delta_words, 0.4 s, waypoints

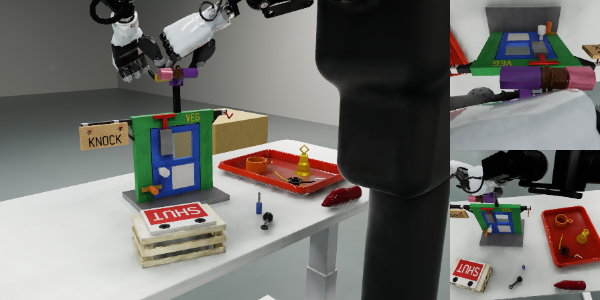R -105 76 979, -21 94 27, -84 -4 -54, 11, tips -29 109 192, -38 154 214, -42 112 160, -63 117 152, -84 123 145. L -153 79 987, 69 69 22, -52 26 82, 35, tips 22 115 189, 23 187 198, 32 129 148, 54 134 141, 75 138 136. Camera 391, 0 25 97, 100 0 0

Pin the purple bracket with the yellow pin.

R right 0 tipaway 0 close 11t500500500i500500500 L right 8 down 4 away 4 tipaway 0 close 2t500500500i500500500
